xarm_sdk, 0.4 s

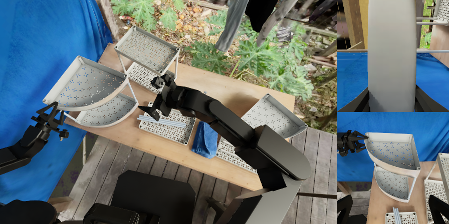R 440 39 440, 17 90 -41, 98 -18 0, 99. L 372 419 301, 98 -21 -2, -2 1 -100, 48. Camera 191 -90 1026, 33 8 -94, 21 -98 -1
right.set_servo_cartesian([439.9, 39.1, 439.9, 180.0, -66.0, 79.6])
right.set_gripper_position(840)
left.set_servo_cartesian([372.0, 418.9, 301.1, -91.1, 0.4, -102.4])
left.set_gripper_position(408)

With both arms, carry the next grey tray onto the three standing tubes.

right.set_servo_cartesian([440.0, 39.1, 439.9, 179.9, -66.0, 79.6])
right.set_gripper_position(850)
left.set_servo_cartesian([373.1, 418.3, 293.3, -90.2, 0.4, -102.3])
left.set_gripper_position(38)
